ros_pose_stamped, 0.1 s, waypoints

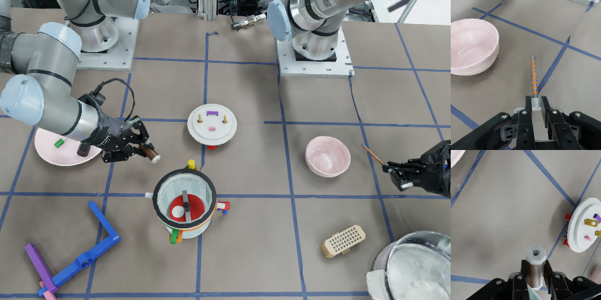R 469 -143 96, -16 54 -83, -50 68 54, 23. L 487 496 53, -59 -38 -72, -54 84 0, 16. Camera 876 14 801, -50 5 -86, 1 100 5
right_pose: {position: {x: 0.4693, y: -0.1425, z: 0.0957}, orientation: {x: -0.272, y: 0.917, z: 0.292, w: 0.000}}
right_gripper: {position: 0.0231}
left_pose: {position: {x: 0.4873, y: 0.4961, z: 0.0534}, orientation: {x: 0.263, y: -0.888, z: 0.105, w: 0.361}}
left_gripper: {position: 0.0156}

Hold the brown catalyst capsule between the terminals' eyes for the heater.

right_pose: {position: {x: 0.4273, y: -0.1132, z: 0.0959}, orientation: {x: -0.390, y: 0.881, z: 0.264, w: 0.045}}
right_gripper: {position: 0.0000}
left_pose: {position: {x: 0.4881, y: 0.4967, z: 0.0537}, orientation: {x: 0.268, y: -0.888, z: 0.108, w: 0.357}}
left_gripper: {position: 0.0000}
